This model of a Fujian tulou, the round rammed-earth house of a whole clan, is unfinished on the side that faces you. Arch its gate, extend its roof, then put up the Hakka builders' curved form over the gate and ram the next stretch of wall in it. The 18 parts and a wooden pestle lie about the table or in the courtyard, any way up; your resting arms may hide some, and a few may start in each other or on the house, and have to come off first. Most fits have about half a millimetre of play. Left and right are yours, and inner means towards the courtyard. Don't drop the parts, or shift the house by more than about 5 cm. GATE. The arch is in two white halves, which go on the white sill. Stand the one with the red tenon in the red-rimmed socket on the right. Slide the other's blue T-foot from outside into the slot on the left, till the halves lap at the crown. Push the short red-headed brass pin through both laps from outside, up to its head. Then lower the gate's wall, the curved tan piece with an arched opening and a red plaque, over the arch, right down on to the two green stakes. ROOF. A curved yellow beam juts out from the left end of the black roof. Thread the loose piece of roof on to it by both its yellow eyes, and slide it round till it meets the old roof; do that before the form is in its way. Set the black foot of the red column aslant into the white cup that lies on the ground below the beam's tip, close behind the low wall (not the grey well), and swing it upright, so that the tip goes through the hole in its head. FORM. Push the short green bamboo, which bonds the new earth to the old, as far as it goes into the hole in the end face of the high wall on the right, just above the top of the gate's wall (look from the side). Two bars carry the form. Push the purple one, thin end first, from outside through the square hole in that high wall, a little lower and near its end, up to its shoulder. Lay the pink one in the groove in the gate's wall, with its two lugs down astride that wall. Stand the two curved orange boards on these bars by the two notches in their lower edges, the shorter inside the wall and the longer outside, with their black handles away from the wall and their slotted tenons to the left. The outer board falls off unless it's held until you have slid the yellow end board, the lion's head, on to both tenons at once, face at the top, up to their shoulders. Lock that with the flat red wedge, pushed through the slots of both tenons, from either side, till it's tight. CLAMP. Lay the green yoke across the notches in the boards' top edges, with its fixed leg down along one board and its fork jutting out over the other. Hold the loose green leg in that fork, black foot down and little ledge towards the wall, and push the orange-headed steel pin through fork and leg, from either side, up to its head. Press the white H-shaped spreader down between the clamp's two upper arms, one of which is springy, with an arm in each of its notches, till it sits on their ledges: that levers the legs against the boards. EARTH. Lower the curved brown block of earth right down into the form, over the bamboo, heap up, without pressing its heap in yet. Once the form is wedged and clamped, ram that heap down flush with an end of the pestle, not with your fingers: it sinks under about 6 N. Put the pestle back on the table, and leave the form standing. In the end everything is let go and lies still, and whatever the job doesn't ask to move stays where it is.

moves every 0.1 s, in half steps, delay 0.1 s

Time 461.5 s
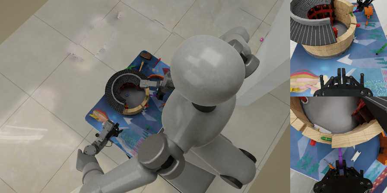C573 R517839357475597503510499599008e598745394 L461837313545557569584499446002e456733235

hold
R488498502
R478498504
R482500503
R484500503
R486500502
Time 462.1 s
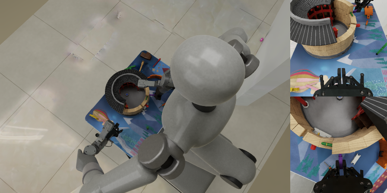C573 R514839358475597503510500599008e596746393 L461837313545557569584499446002e456733235

R484498503
R490498502
R488500502
R486500502
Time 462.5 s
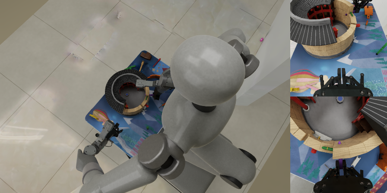C573 R512839358475597503510500600008e594746393 L461837313545557569584499446002e456733235

R484498503
R488498502
R494500501
hold
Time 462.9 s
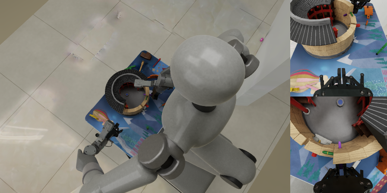C573 R510839358475597503510499600008e592747393 L461837313545557569584499446002e456733235

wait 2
R498500500500500500514
R500500500
R500500500500500500509
hold
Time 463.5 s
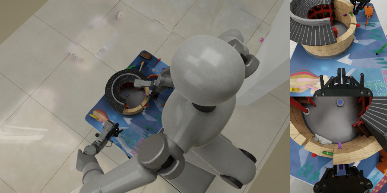C573 R509839358475597503510499600019e592747393 L461837313545557569584499446002e456733235

hold
hold
hold
R504482497499498504500 L489504498490486500514
R506464497500496510500 L479508495482470499514
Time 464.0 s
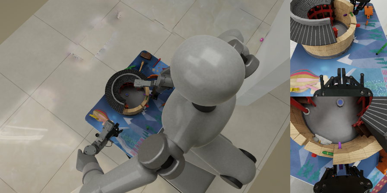C573 R509838358475597503510500600019e593746393 L461837314543558569585499447004e456732234

R519468491496486527500 L474506492474456500510
R533480480495476541500 L476506492467450499500
R552500473496472547500 L479502493467446499500
R549510466494470550500 L477502496467446499500
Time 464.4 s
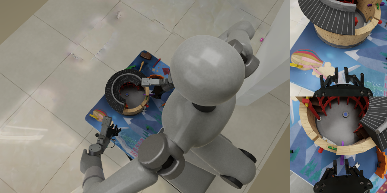C573 R511832356451587497498502600019e603738397 L455840312521573565597491479015e456727228

R547526468493472546500 L479502495467446499500
R541534475495474541500 L481502497467446499500
R537536480497480533500 L482504499467448497500e510518500
R534534484498484527500 L482506501467448497500e510532513
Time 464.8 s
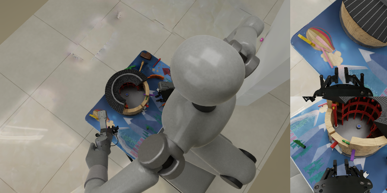C573 R517834350426564482477501597019e611734397 L450842310497588548597491523015e457725225

R522522488498492514500 L483508505471450499500
R512514496 L487512504472454501500
R503502495 L485520509482468499500
R504502497 L488530512490482500500
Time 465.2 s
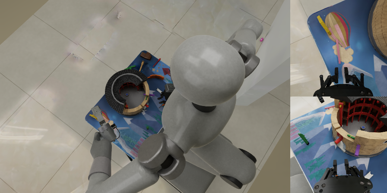C573 R520838349421557477472500596019e611737395 L446845309485596525583498556015e458732230

R504502497 L488522502494492501500
L499506504
hold
hold
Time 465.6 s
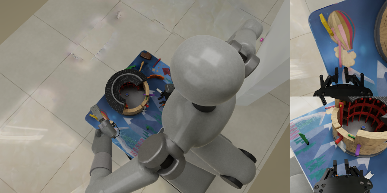C573 R520838349421557477472500596019e611737395 L445848310484597520580500560015e459735234

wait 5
L496514503
L495526505
L497530507
L502524502
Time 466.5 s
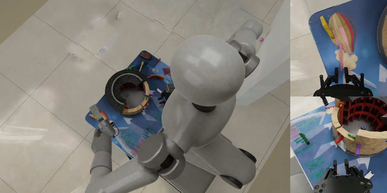C573 R520838349421557477472500596019e611737395 L443850311484596521580500560015e459737235

L504522499
L504518497
L504516499
L504516499
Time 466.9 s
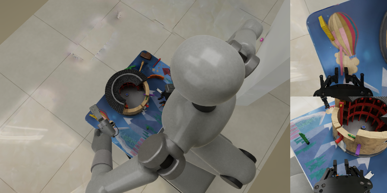C573 R520838349421557477472500596019e611737395 L443854312484596521580500560015e460739238

L504516499
L506516497
L506512497500500500495
L506508497500500500495
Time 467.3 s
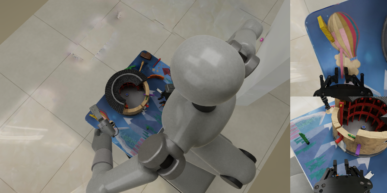C573 R520838349421557477472500596019e611737395 L442856312484596521580500560015e460740239

L506506497498502498486
L506506497498502498488
L504504497500500500495
L504502497
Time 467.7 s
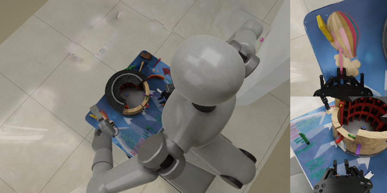C573 R520838349421557477472500596019e611737395 L442856312484596521580500560005e460740239

L505502495
L503502495
L501502496
L501502496
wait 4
L508482499
L516462501
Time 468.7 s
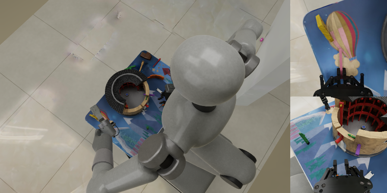C573 R520838349421557477472500596019e611737395 L443856312484597521580500560005e460740239

L541446516
L559438525
L569446523
L564454518504498499496
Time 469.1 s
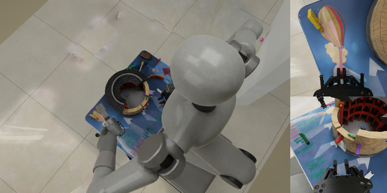C573 R520838349421557477472500596019e611737395 L453848312484597519580501560005e460738234

L561460514
L537472514e514510488
L538474512504498501496e516512489
L550470510504496501496
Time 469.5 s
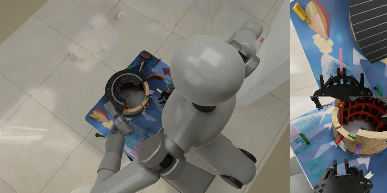C573 R520838349421557477472500596019e611737395 L465842312484597519579501561005e463739232

L566468509
L542478509
L545480517502498500496
L553476528
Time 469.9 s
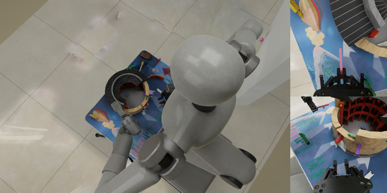C573 R520838349421557477472500596019e611737395 L475837312483597519578501562005e465741230

L571472535
L545480525
L539484538504498499496
L537482553
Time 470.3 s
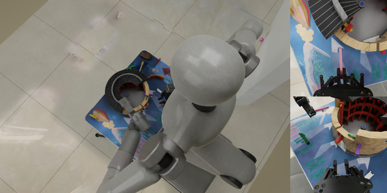C573 R520838349421557477472500596019e611737395 L485834316483597519578501563005e468745234

L549478567
L530484546e521528531
L522490545e521526529
L514492546502496500496
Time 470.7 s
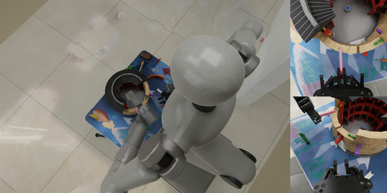C573 R520838349421557477472500596019e611737395 L493832325483597519578501563005e471751242

L517488552
L509488545
L504490538
L501498528
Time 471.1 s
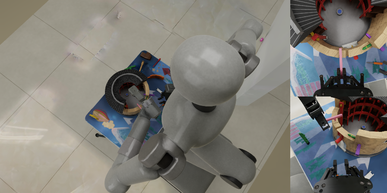C573 R520838349421557477472500596019e611737395 L497831331483597519577501563005e474755248

L498502523
L497504521
L499504520
L501502518
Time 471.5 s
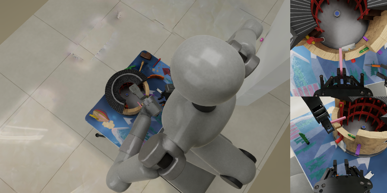C573 R520838349421557477472500596019e611737395 L498832334483597519577501564005e475756250

L501502516e492498515
L501504516e491496518
L499502516
L500498514
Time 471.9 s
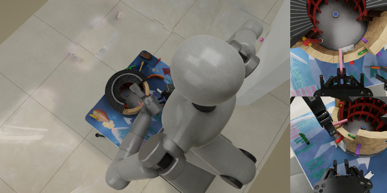C573 R520838349421557477472500596019e611737395 L498834335483597519577501564005e475756252

L498494511
L496494511
L496494511
L497494509
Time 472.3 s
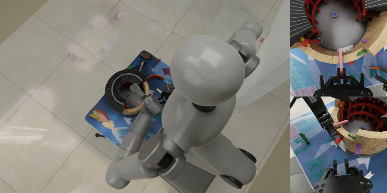C573 R520838349421557477472500596019e611737395 L498834336483597519577501564005e475756253

L497496507
L499496506
L499498504
hold
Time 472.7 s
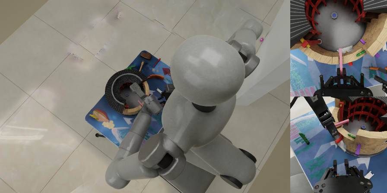C573 R520838349421557477472500596019e611737395 L498834336483597520577500564005e475756253

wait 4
L498502500
L496502501
L496508501
L498512500
L500514498
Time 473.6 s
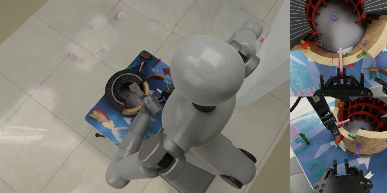C573 R520838349421557477472500596019e611737395 L498835337483596520577500564005e475756253

L504508497
L504510497
L506514497
L505516495e493496507
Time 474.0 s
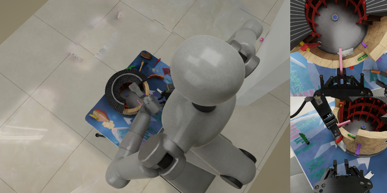C573 R520838349421557477472500596019e611737395 L497836338483596521576500564005e475756254

L507510493e493496505
L503504495
L503504495
L503504495
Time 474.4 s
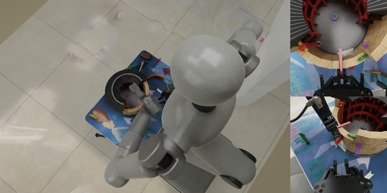C573 R520838349421557477472500596019e611737395 L497837337483596521576500565005e474756254

L503504495
L503504495
L503504495
L503504495
L503504495
L503504495
L503504495
L503504495
L503504495
L503508495
L503512495
L503516495
L503520495
L503524495
L503524495
L503524495
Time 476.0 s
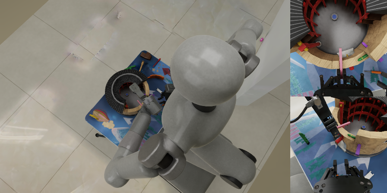C573 R520838349421557477472500596019e611737395 L497837338482596521577500564005e474756254

L503522495
L503522495
L503524495
L503524495
L503524495
L503524495
L503524495
L503524495
L503524495
L503524495
L503524495
L503514495
L503506495497500496496
L503498495
L503490495
L501490496
L498492500
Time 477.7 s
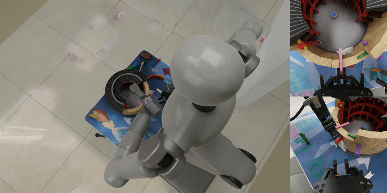C573 R520838349421557477472500596019e611737395 L498837337484597520577500564005e474756254

L496496503
L496496503
L496496503
L496498503
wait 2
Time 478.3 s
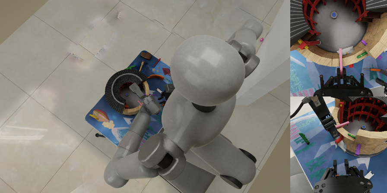C573 R520838349421557477472500596019e611737395 L498836337484597520577500564005e474756254

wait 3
L500502500
L500504500
L500506500
L502508500
L502508500
L502508500
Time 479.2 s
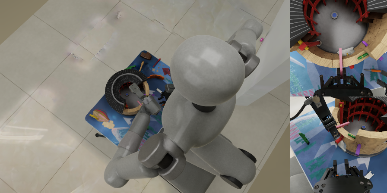C573 R520838349421557477472500596019e611737395 L498837337484597520577500564005e474756254

L502508498
L502508498e491496510
L504508497e492494511
L502508500
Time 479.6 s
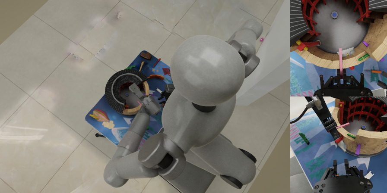C573 R520838349421557477472500596019e611737395 L497838337484597520576499564005e473755255

L502506498
L502504498
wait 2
L502506500498500498496
L500512500
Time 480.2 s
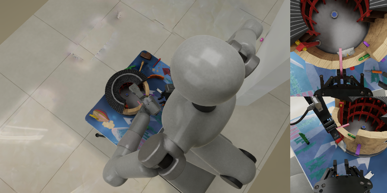C573 R520838349421557477472500596019e611737395 L498839337484597520577500564005e473755255

L500508500
hold
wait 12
L500502500498500500514
L500500500500500500505
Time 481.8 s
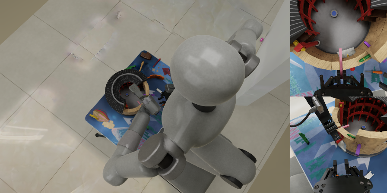C573 R520838349421557477472500596019e611737395 L498840337485597519577500564005e473755256

L500500500500500500509
hold
hold
hold
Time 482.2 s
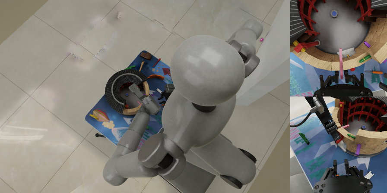C573 R520838349421557477472500596019e611737395 L498840337485597519576500564014e473755256

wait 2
L500478500504502501500
L500458498506504501500
R500488486508486489487 L495456493525518504500
R501476469516474477487 L494462491544530509500
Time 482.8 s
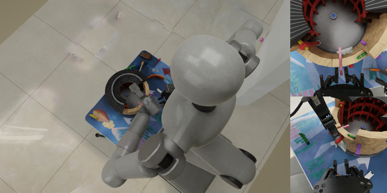C573 R521838348423559476470499595016e610736396 L498835338484595525579497561015e471753252

R486464464521464470492 L495472472548536510500
R481470459525458466500 L501476469552540510500
R459476474527456465500 L496482462552540510500
R447484484526456463505 L497488460550538510500
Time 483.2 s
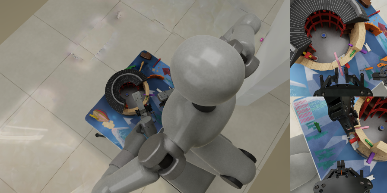C573 R521835340448580471445496584001e604733401 L496827336490576564593484534015e465743234

R435486500527456465505 L493500457551536512500
R436488506527454465505 L493506457551538512500
R438494518529454467505 L493518457549538512500
R437496523531454467505e321480487 L492522461551538512500
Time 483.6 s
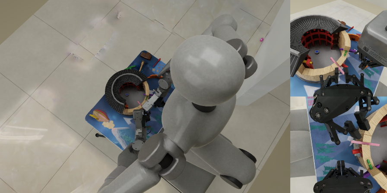C573 R512834339484596475421502561001e579737402 L496824330506544589599485500015e465737226

R441498524527460469505 L496526466544534509500e531552527
R443498522522468474500 L497530470538528510500e539560538
R458508525517476483500 L493522481530520507500
R465514524513484490500 L495520485521516507500
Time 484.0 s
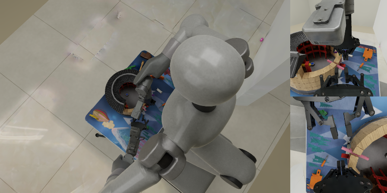C573 R503835342510599490409513539001e549732398 L495827324526515595597496474015e470746231

R486510516507492495500 L497512492511508504500
R491502510 L503510495
R499500504 L504502497
L504500497e509504494
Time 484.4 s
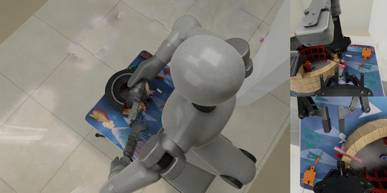C573 R501836344514599495407514535002e542730395 L494829323530509595595500470015e473750236

L504500497e509504494
hold
hold
hold
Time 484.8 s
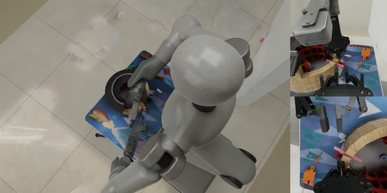C573 R500836345513599495407514535002e542729395 L494829323531509595595500469015e473751235

hold
hold
hold
R501500506
R502500510
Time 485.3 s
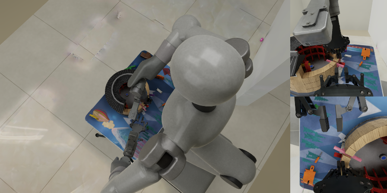C573 R500836345513599495407514535002e542729395 L494829323531509595595500469015e473751235

R504500513
R506500511
R503500508
R503500504
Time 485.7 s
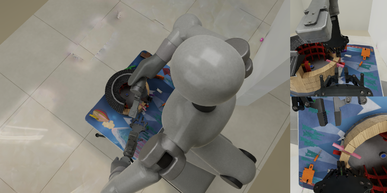C573 R501836347513599495407514535002e543729396 L494829323531509595595500469015e473751235

hold
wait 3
R515492491499508504500
R527482481497516509500
R555486475493530519514
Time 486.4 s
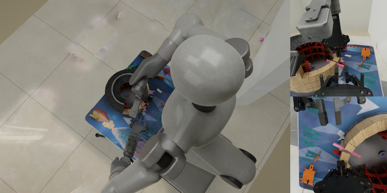C573 R502835347510599495408511538002e548730397 L494829323531509595595500469015e473751235

R570490470491540530514
R588496483487548531510
R586498496485552533500
R571504525485554535500
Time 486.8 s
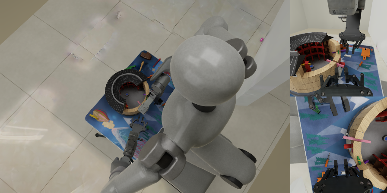C573 R513833345485598491422494563015e577738401 L494829323531509595595500469015e473751235

R557508539485554535500
R538510557487554534500
R532514560489554534500
R527514565489554534500
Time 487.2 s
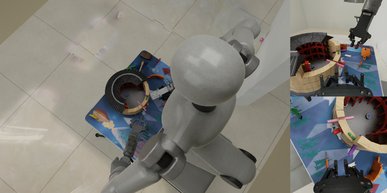C573 R520833355454589494455483588016e609735397 L494829323531509595595500469015e473751235

R533518564489554534500
R533518566491554534500
R537518563489554534500
R539520565489552534500
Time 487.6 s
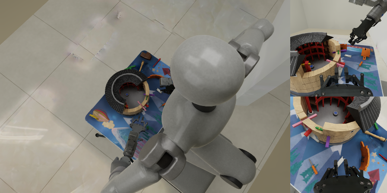C573 R524835369432573510497483599016e619732393 L494829323531509595595500469015e473751235

R543522566489552534500
R547528563491550532500
R547532561491546530500
R520538547493532521500
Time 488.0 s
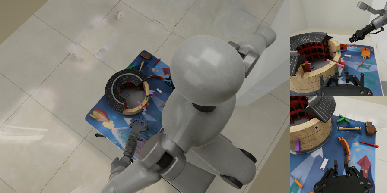C573 R531838383423555532536495593016e623737386 L494829323531509595595500469015e473751235

R492540536498520512500e487546456
R483522519499510506500e491528471
R495508507
hold
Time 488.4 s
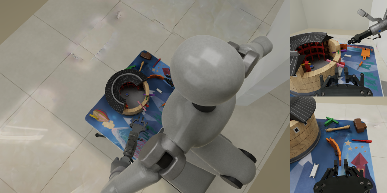C573 R531844389423550541547500588016e621744379 L494829323531509595595500469015e473751235

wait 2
R491510506
R482514511
R474512514
R480510511
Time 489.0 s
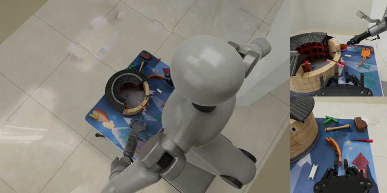C573 R529846390424550541547500588016e620745378 L494829323531509595595500469015e473751235

R483508509
R485506509
R485506509
R485506509
